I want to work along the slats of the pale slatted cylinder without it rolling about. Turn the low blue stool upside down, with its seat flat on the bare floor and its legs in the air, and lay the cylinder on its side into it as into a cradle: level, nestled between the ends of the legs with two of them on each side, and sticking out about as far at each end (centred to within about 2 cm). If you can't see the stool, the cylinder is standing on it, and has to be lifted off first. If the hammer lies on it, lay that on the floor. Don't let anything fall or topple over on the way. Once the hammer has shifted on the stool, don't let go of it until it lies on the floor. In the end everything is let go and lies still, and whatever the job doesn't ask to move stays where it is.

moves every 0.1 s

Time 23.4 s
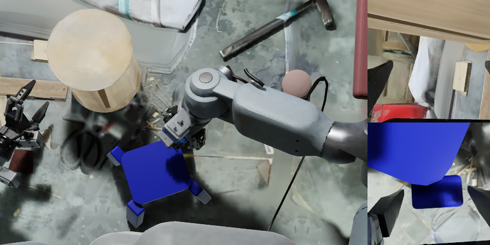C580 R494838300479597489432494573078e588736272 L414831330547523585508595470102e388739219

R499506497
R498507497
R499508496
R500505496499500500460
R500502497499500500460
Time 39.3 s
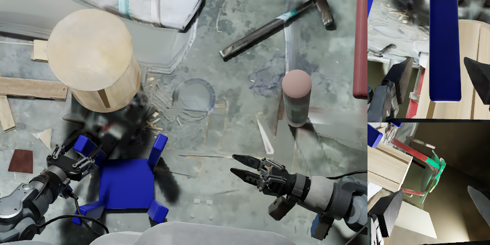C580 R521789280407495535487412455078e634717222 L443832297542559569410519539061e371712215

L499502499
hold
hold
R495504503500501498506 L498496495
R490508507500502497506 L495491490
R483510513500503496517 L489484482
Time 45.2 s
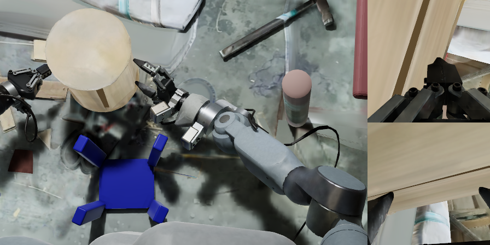C580 R465834344420515558505405531099e568756253 L421833347569538562427528563000e390739241

R495499499 L507500497
R492498498 L509500497
R490497497 L510500497
R489496495 L512499497
R487496494 L513499496
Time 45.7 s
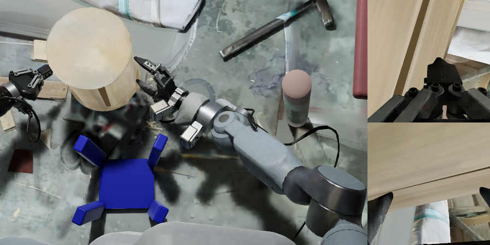C580 R465834346421516559505405531101e568756253 L422833347567539563426527562000e389739239

R487496493 L513499496
R487495493 L513499496
R487495493 L512499497
R487495493 L512499497
R487495492 L512500496
R487495492 L512500496
R487495492 L512499497
R487495493 L513499496
R487495493 L513499496
R487495492 L512499497
R487495492 L512499497
R487495493 L513499496
R487495493 L513500496
R485494493 L515498497
R483493493 L517497497
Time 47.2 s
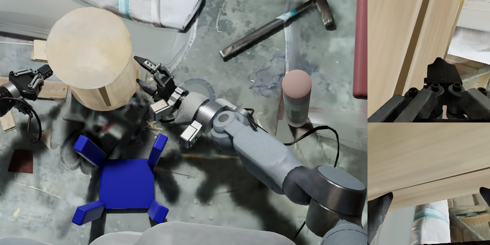C580 R465834346421516560504405531101e568756253 L422833347566539564425527561000e388738238

R481487493 L519491497
R479482492499497502500 L520486496501503498500
R478473490499497503500 L523477496500503497500
R478467489499497503500 L525471496500503497500
R478463485497496504500 L526466493499504497500
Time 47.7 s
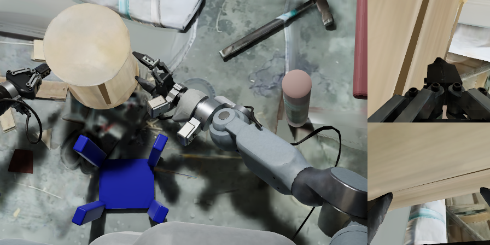C580 R465828347422519560504406534102e575755252 L421827345564542564424527559000e382732234

R478462481495495504500 L527466489496504497500
R479461478493495504500 L528465487495504497500
R480460476491495504500 L529464485494504496500
R482459472490495504500 L529463482492504496500
R482457470490495505500 L529461481492503496500
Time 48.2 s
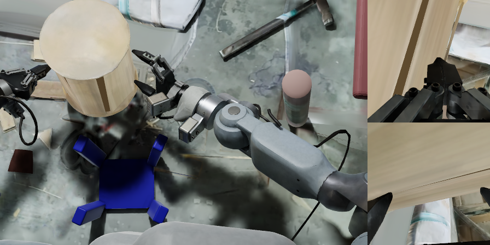C580 R465816342421527556505413549102e588752249 L422814340562552558422534553000e372715230

R483456468489495505500 L529460479492503496500
R485457466489495505500 L530460475491503496500
R486457465489495505500 L529460474491503496500
R487458464489495504500 L528461473490504496500
R488459464489495504500 L528463473490504496500
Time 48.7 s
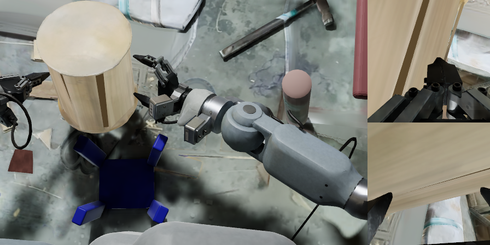C580 R467803332420535549507425565102e599748245 L424800331561562550421542545000e364690232

R489460464489495505500 L526464474491503496500
R491463464489496504500 L527467473491503496500
R492466464490496503500 L526470471491503497500
R492467462489495504500 L526469469490502496500
R494466461488495504500 L527468469490502496500
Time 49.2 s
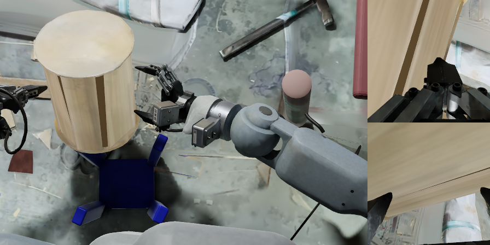C580 R469790321418541540508440579102e607744242 L426787319559570540420548536000e369656248

R496466459487496503500 L528467466489502496500
R497465457486496503500 L529467465488502496500
R498468456486495504500e510497487 L528470465487501495500
R499470457486496504500e509498486 L527472465488501495500
R496478466490497504500 L524479475492501495500
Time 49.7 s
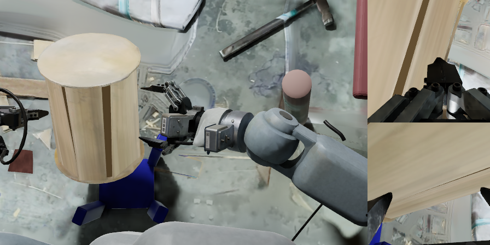C580 R472779305417548527508463592102e613741237 L430775303558578524419554523000e380635251

R497480466489496503500 L523482475491500496500
R501481459485496503500 L525481468488500495500
R498484470491496503500 L522485479492501495500
R498489470490497502500 L520490480492500496500
R501491463485497502500 L522491473488499496500
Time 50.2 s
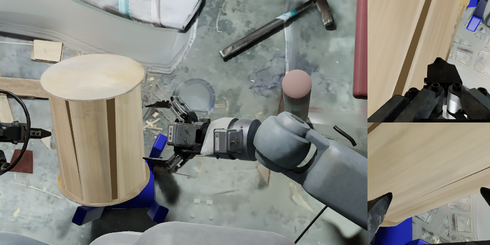C580 R475775293415551516507481598102e617738234 L433771291558581511419557513000e385627252

R502495459483496503500 L522496469486499496500
R502500460483496502500 L520501472486499496500
R502508463483496502500 L519508476487499497500
R501513466483497502500 L518513478487499497500
R500517472485497501500 L517516483489498496500
